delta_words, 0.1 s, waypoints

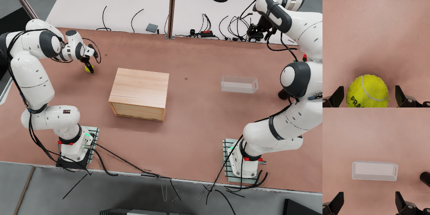R 578 763 823, 7 100 -6, 100 -7 -1, 89. L -539 1142 898, 1 100 0, 56 0 -83, 88. Camera 1166, 2 90 44, 100 -2 0

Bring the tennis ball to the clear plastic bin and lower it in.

L left 3 down 1 away 1 ccw 1 tipleft 1 close 1
